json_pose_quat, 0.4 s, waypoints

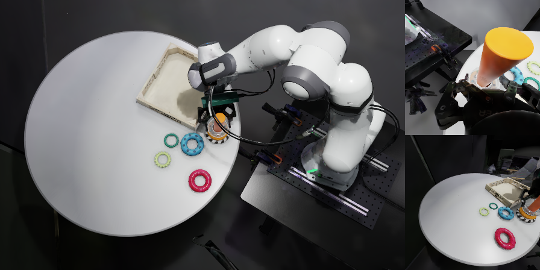R 404 103 71, -47 53 -71, 75 67 1, 88. Camera 237 503 1419, 15 -25 -96, -86 -52 0
{"arm": {"position": [0.404, 0.103, 0.071], "rotation": [0.349, -0.377, -0.843, -0.159], "gripper": 0.088}}

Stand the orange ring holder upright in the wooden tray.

{"arm": {"position": [0.404, 0.103, 0.101], "rotation": [0.350, -0.373, -0.845, -0.158]}}
